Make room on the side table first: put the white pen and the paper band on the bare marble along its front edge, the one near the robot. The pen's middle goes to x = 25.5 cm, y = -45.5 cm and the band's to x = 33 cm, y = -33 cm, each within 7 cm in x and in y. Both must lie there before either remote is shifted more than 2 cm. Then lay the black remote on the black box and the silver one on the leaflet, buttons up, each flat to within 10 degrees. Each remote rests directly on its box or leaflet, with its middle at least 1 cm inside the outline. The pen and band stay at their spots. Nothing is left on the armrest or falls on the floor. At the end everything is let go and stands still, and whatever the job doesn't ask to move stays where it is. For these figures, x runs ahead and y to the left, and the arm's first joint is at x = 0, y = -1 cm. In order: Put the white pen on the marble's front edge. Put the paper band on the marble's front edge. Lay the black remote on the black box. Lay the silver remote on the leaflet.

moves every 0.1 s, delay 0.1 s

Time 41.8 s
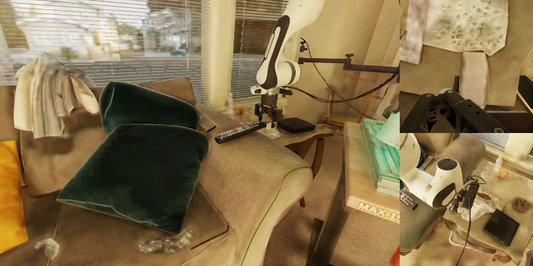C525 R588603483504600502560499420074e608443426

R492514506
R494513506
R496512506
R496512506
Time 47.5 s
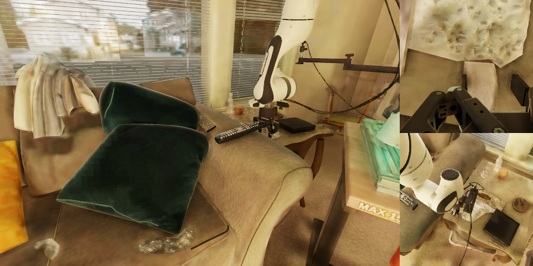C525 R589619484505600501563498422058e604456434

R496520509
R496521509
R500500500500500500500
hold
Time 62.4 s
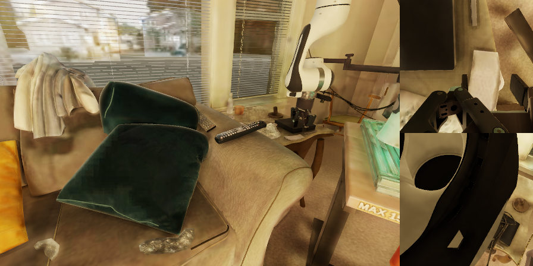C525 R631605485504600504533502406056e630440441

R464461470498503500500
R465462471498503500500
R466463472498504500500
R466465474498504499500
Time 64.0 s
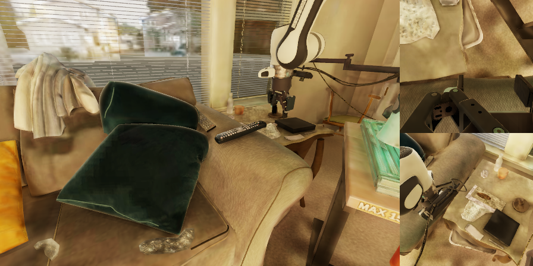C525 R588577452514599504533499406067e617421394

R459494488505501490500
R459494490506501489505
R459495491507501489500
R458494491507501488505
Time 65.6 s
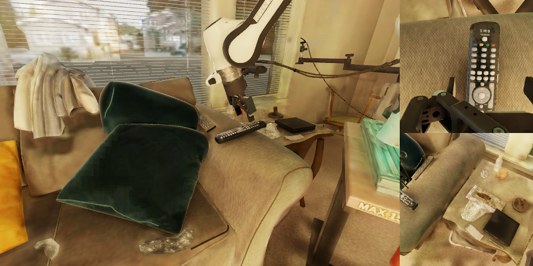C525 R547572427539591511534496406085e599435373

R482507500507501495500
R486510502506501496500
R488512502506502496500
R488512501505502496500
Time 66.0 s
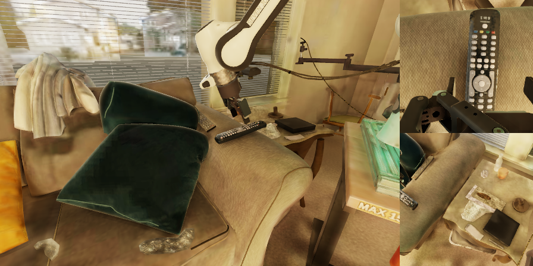C525 R543573426541590513535498406085e597438372

R488512501505502497500
R488511501504502497500
R488511500504503497500
R488510500504503498500
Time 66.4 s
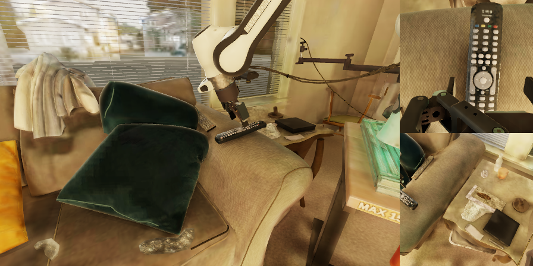C525 R542576425542590514535498406085e595440371

R489508500503503498500
R491506500503503498500
R492505500503503498500
R493504500503503498500
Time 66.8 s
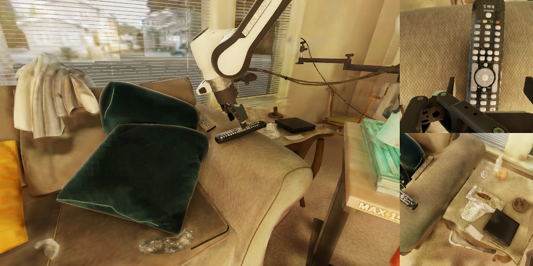C525 R541577426542589515535499406085e594442371

R493504500503503498500
R493504500502502499500
R495503501
R497501502
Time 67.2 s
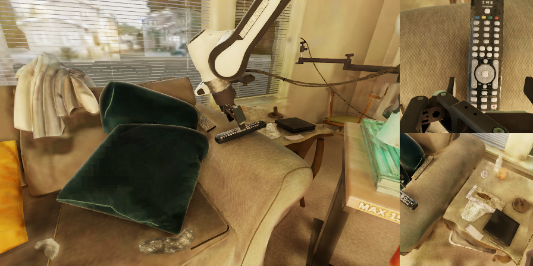C525 R540578425544589515533500406085e592444371

hold
hold
R501498500
R501498500
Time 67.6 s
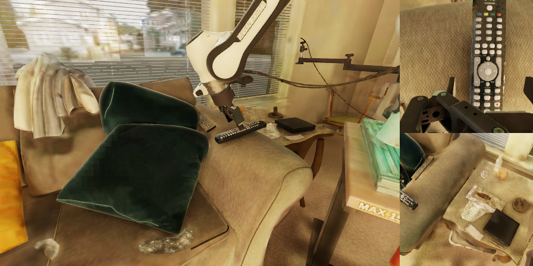C525 R539578426544588515533500406085e592444371

R502498500
R502498500
R502498500
R502498500
R502499500
R502499500
R502499500
R502499500
R502499500
R502499500
R501499499
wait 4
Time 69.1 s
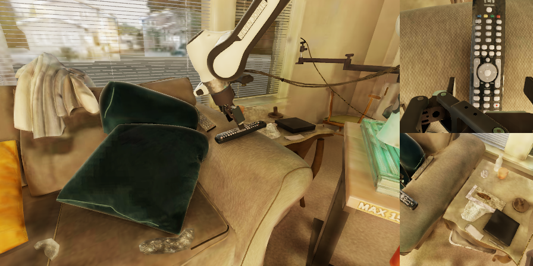C525 R540578425544588515533500406085e592444371

hold
R500505500502500499500
R500509500504501498500
R501517501506501496500
R501524502508502495500
R501528504508502496500
R499530506507501497500
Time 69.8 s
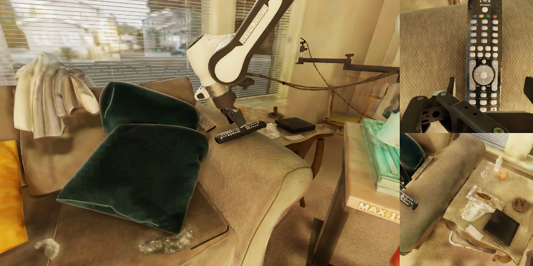C525 R542582424547587517532502405085e591446370

R495523507505501498460
R492516507504500499460
R490510506503501500460
R490507505503501501460
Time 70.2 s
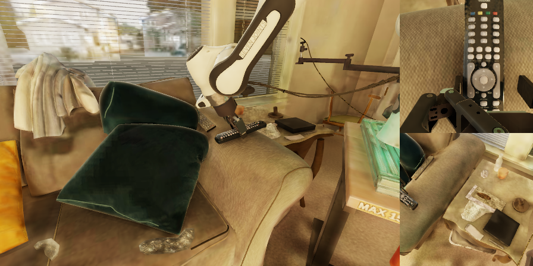C525 R543586425549585520532503405063e589450369

R491507505502501501460
R492507505502501501460
R493507505502501500460
R495506505502501500460
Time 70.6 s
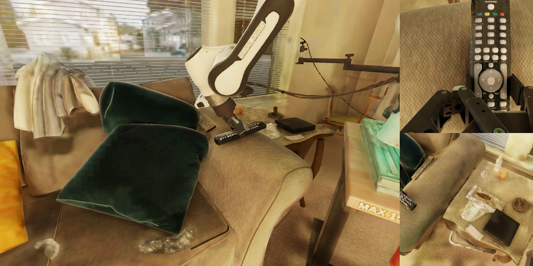C525 R542586425548585520532504405049e589451369

R497506504501501500460
R498506504
R500506504
R500506503
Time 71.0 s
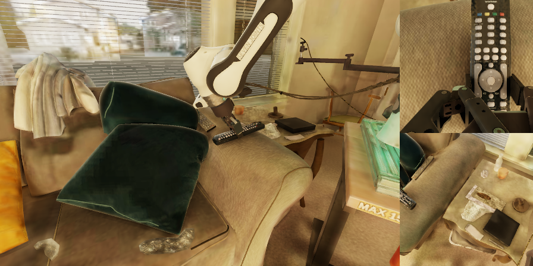C525 R541586425548585521532505405049e588451369

R501506503
R502496505
R504485507500500501490
R508473513
R511462517498499502490
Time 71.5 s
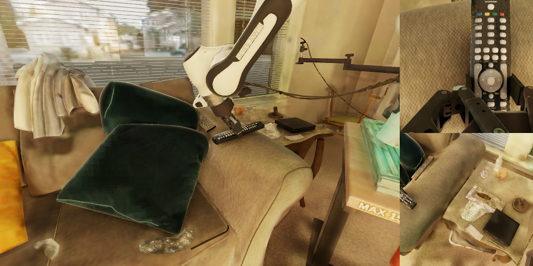C525 R540585427548585521531506405049e588451369

R518463522497498503490
R525468525496497503490
R531476529495497503490
R534484531495496503490
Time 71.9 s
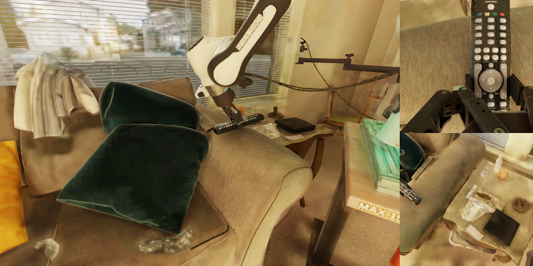C525 R544579437546586521530508405049e590447372

R534489532495496503490
R533490533495496503490
R532490532495496503490
R531489532495496503490
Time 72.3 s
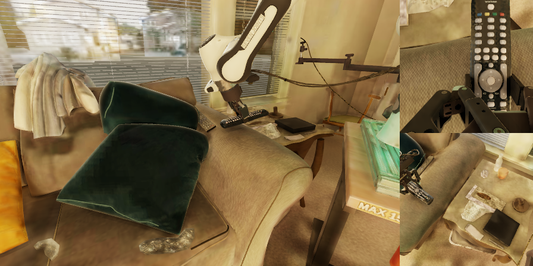C525 R551579448545587521531507405049e591445376

R530489532495496503490
R530489531494496504490
R529489531494496504490
R529489531495496504490
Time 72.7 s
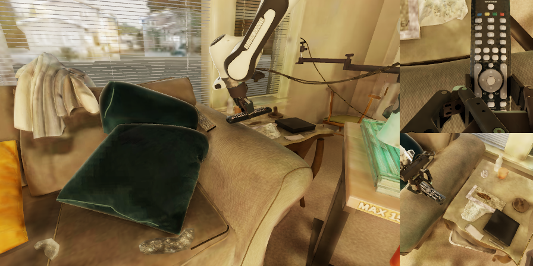C525 R560579462543588519531506405049e592443382

R529489531495496504490
R528489531495496504490
R528490531495496504490
R527490531495496504490
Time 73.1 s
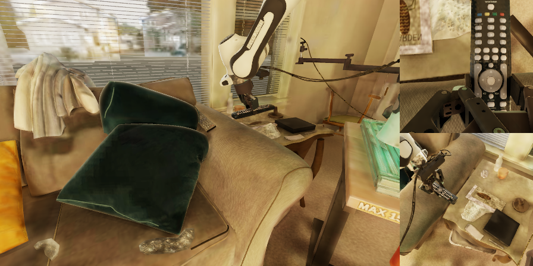C525 R568579474541590518532505405049e592443389

R528491530495496504490
R527491530495496505490
R528493527495496505490
R528495525495496505490
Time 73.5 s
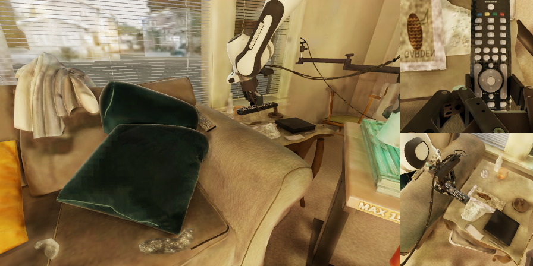C525 R575579485539590517532504405049e593443396

R529498521495496505490
R529500519495496505490
R530503516495496505490
R531506514496496505490
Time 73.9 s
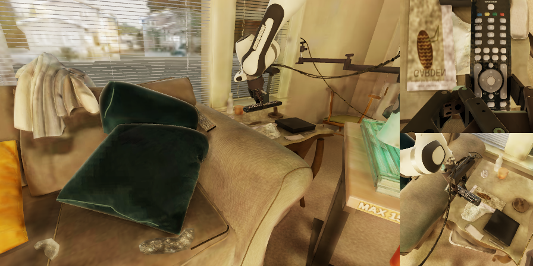C525 R586580497538591516534503406049e595443404

R532509512496497505490
R533511510496497505490
R534513509496497505490
R535514508497497505490
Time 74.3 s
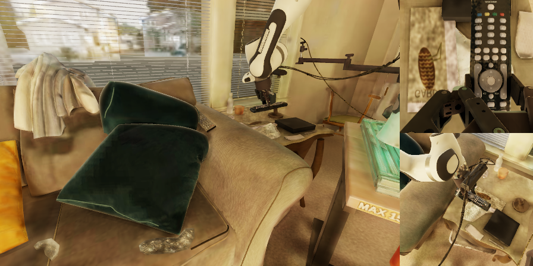C525 R597584503536592515534502406049e597444411

R536515508497497505490
R536515508497497504490
R536515508497497504490
R535515509498497504490
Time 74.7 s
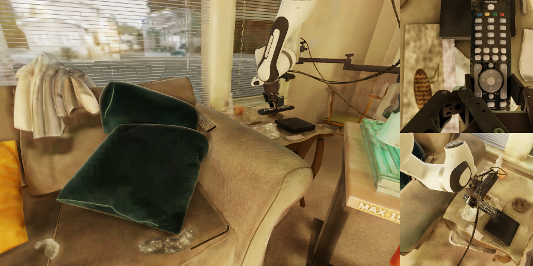C525 R610590507535593514535501406049e600446419

R535515509498497504490
R535515510498497504490
R535515510498497504490
R534514511498497505490
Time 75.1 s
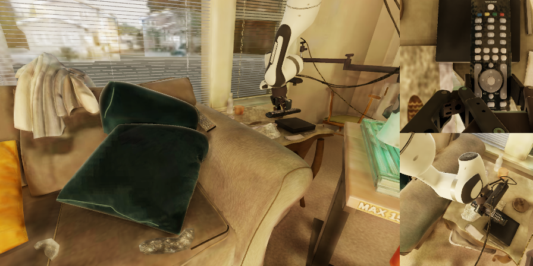C525 R622596512534593513535500406049e603450427

R534514512498497505490
R533514514498497504490
R520508511499497504490
R516509511500497503490
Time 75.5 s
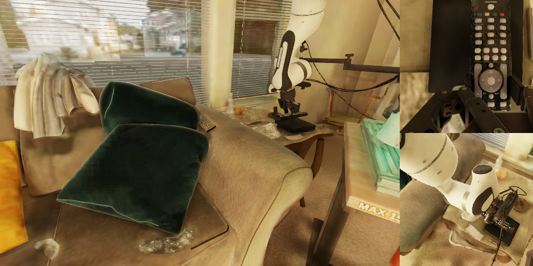C525 R635601515532594511535499406049e608453435

R511509510500497503490
R511510509500497503490
R507506507500497503490
R506506507500497503490
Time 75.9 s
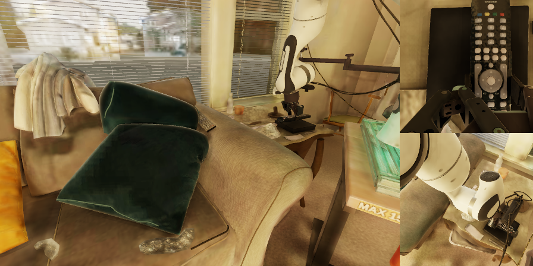C525 R640605517531594511535500406049e611455439

R503505506500497503490
R502505506500497502490
R501504506500497502490
R501503506500497502490
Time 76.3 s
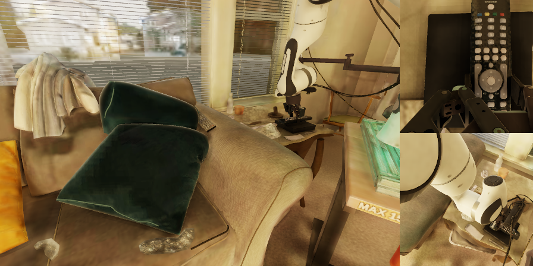C525 R643608518531594511535499406049e613458442

R500503506500497502490
R501502505500497502490
R501502505500498502490
R499500504500498503490
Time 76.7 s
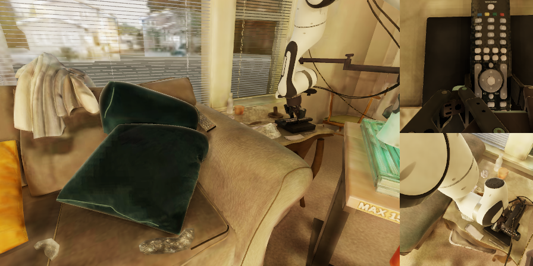C525 R644610519531594511535499407049e613460444

R498499504500497503490
R497498503500497502490
R496498501500497502490
R496498501500497502490
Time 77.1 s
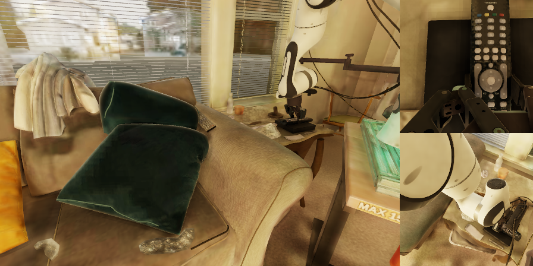C525 R645611520531594511535499406049e614460444

R496498501500497502490
R496498500
R496498500
R497498499
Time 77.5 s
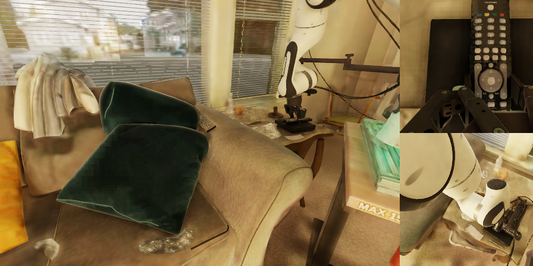C525 R645611520530595512537500407049e614460445

R497498498
R498498498
R498498498
R498498498500501501527
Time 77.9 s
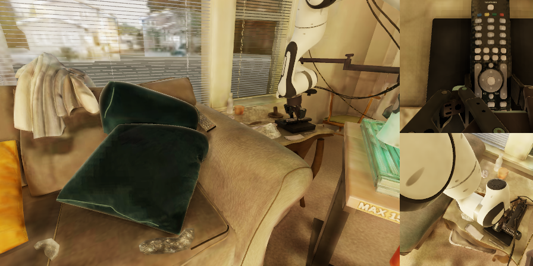C525 R645611521530595512538500408049e615460445

R498498498500501501527
R498498497500501501527
R500498498500500500520
R502497499500500500512
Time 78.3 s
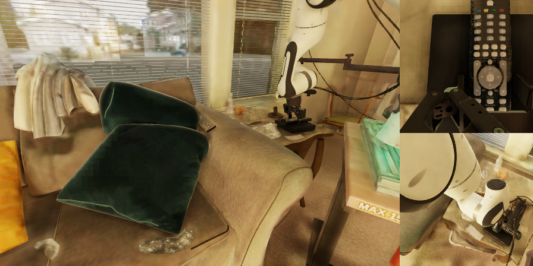C525 R643611520528595512538500407073e615460445

R503496499
R503497499
R503498498
R502499498
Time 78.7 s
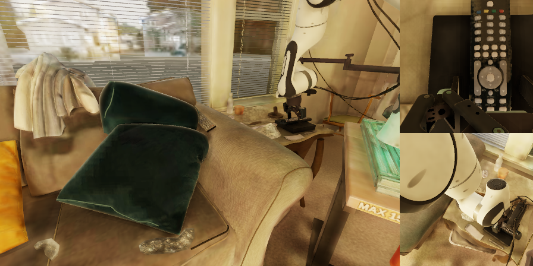C525 R644610520528595512537501407076e615459445

R501499498
hold
hold
hold
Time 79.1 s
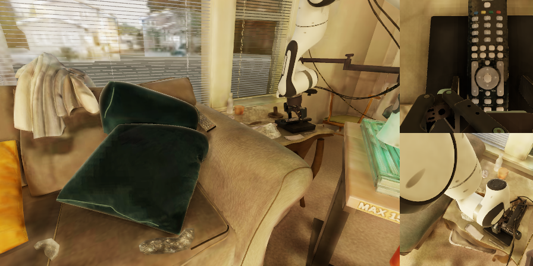C525 R644610520528595512538501407076e615458444

R493490498
R487481495
R476471491501502499500
R468464487501505499500
R462465483502509500500
R459469482503512501500
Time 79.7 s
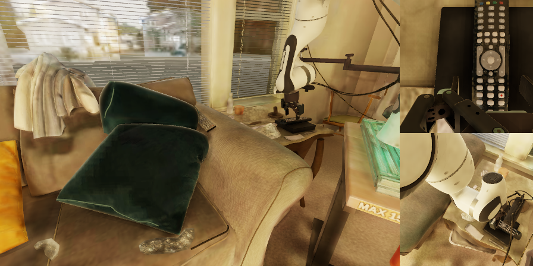C525 R635602519528595514538503407076e611453438

R460473482503515501500
R461476483503516501500
R462477485504516501500
R461477487504516501500
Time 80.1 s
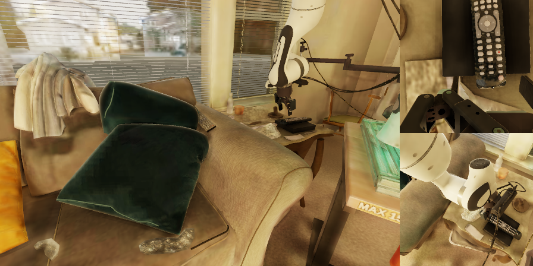C525 R622595515527595515527508404076e606448429

R461477487505517501500
R461477487505517502500
R461477486505517502500
R460478485505517502500
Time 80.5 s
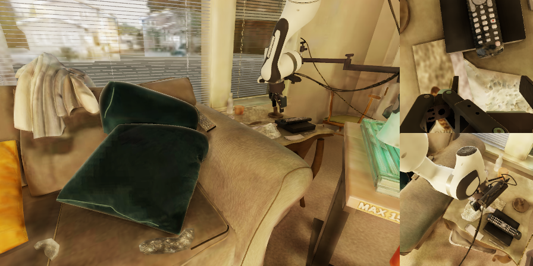C525 R611589511527595516516512402076e602446421

R460479484505517502500
R459480483505517502500
R459481482505518502500
R459482481506518502500
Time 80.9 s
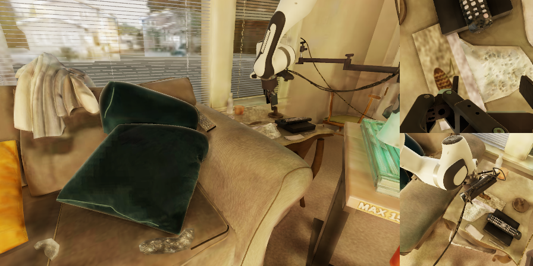C525 R599584506526595518503518402076e598444412

R458483481506518502500
R457484481506518502500
R457485480506519502500
R456485480507519502500
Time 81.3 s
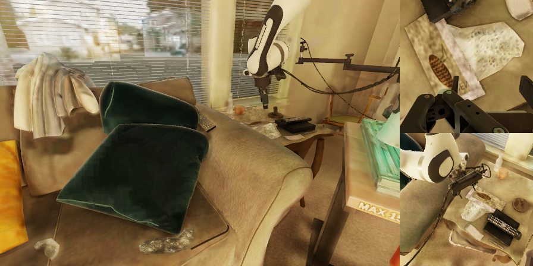C525 R585580498526595519486523404076e595442402

R456486481507519502500
R456487481508519501500
R456488481508518501500
R456489482508518501500
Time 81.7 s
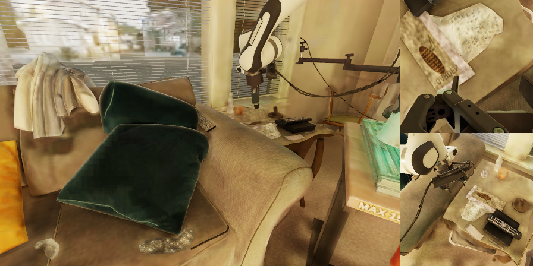C525 R573576490526595519470527409076e593442393

R456491483508518500500
R456492483508518500500
R455493483509518500500
R455494482509517500500
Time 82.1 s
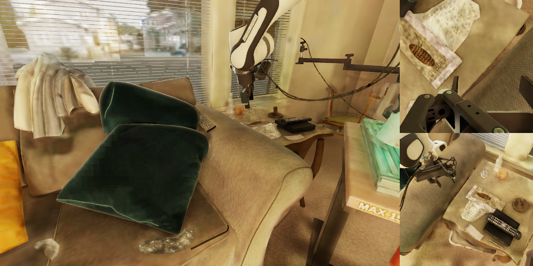C525 R561574482526594520455530416076e592444386

R454495481509517500500
R454497481509517500500
R454498481509517500500
R455500480509516500500
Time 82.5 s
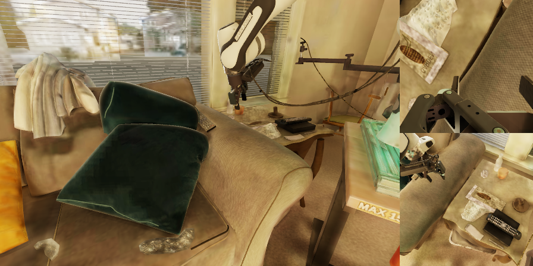C525 R550573474527594522443534425076e589447379

R455501479509516500500
R454503478509516500500
R454504478509515500500
R454505477509515499500
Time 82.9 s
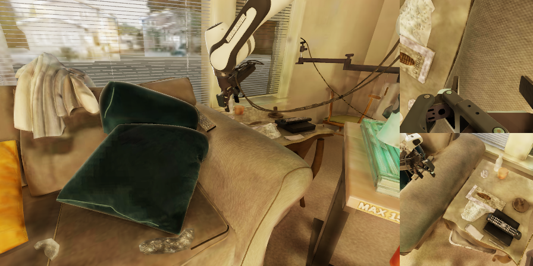C525 R538573466528593523433536435076e587452374

R454506476508515499500
R453507475508515500500
R453508475508515500500
R453509474508515500500
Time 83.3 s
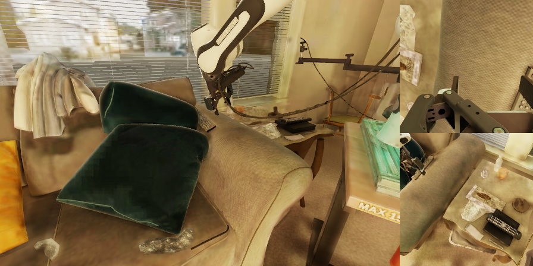C525 R528574459529593524425538445076e585457371

R454510473508514500500
R456512474508513499500
R466511480507510499500
R473518486506509499500
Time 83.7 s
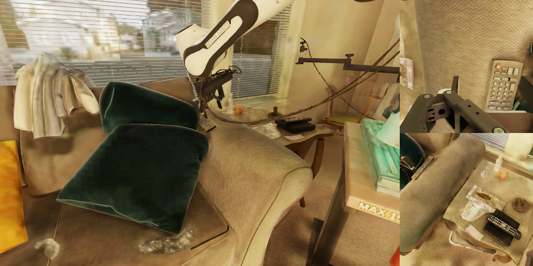C525 R517575452531592525419539456076e583463370

R479523491505508499500
R484522495504507499500
R489522499502505498500
R493522500501504498500
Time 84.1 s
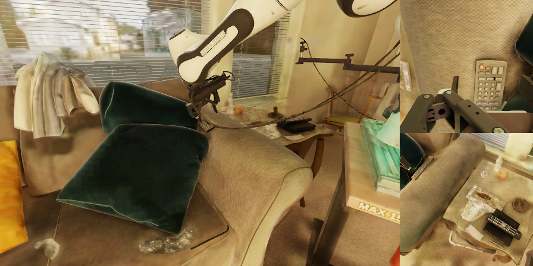C525 R512580450532591527416540463076e581469370

R494520500501503498500
R494519500501503499500
R494517498
R493517498
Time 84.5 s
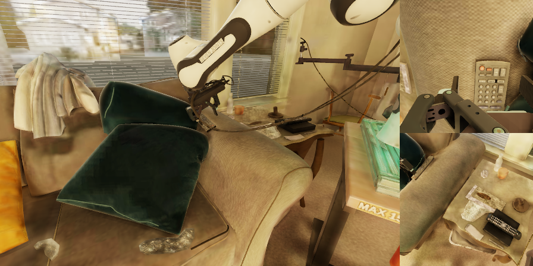C525 R513583452533591527416541464076e580472371

R493517498
R492517499
R491515498
R490513498
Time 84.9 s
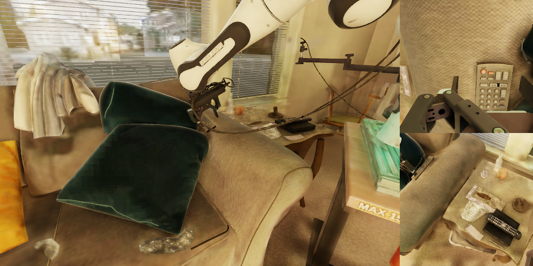C525 R514585453534590526416541464076e580473372

R490511497
R489510496
R489510496
R489510496
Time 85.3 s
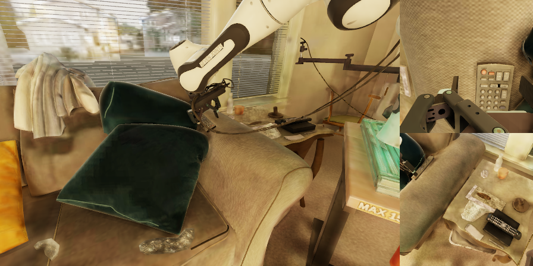C525 R514586453534591526416541464076e580474372

R491509497
R494506498
R497503499
hold
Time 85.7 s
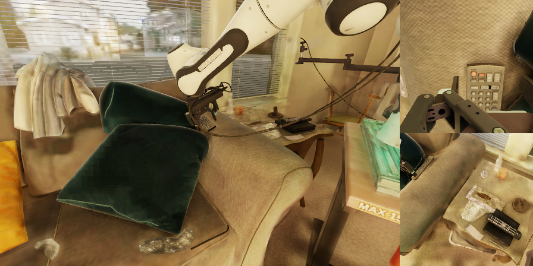C525 R512588452533590527416541465076e579477372

R501498500
R502497499
R502497499
R503497498
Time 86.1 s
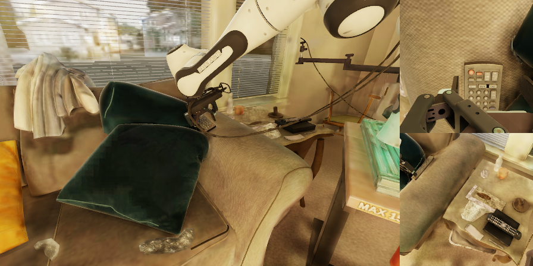C525 R511589452533590528416541466076e579478373

R502497498
R502497498
R501497499
R501497499
